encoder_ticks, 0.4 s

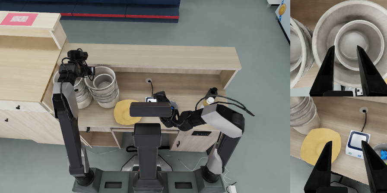R joints 65 93 -47 -28 -44 12, 306 -40 332, 83 32 -45, 31 -94 -10, 39. L joints 3 111 -119 46 -10 4, 510 322 339, 59 -14 -80, -11 -99 9, 28. Camera -154 16 1130, 52 -1 -85, -2 -100 0
2792,3109,1513,1732,1552,2182,39,2081,3314,698,2569,1938,2093,28

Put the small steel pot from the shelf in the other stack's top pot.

2792,3109,1513,1732,1552,2182,40,2103,3192,837,2496,1913,2091,40
